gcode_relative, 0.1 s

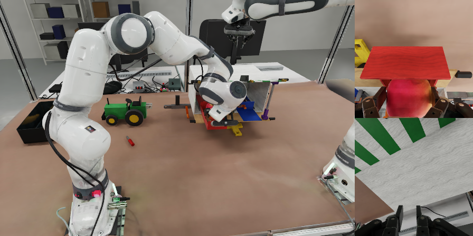R 505 -172 482, 43 -25 -87, 48 88 -1, 22. L 358 -38 155, 67 -3 -74, 3 100 -1, 73. Camera -546 287 723, 84 -11 -53, -13 -99 1

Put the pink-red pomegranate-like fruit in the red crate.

T2 G91 G1 X0.0 Y0.1 Z0.6 A0.0 B0.0 C0.0 S33.6
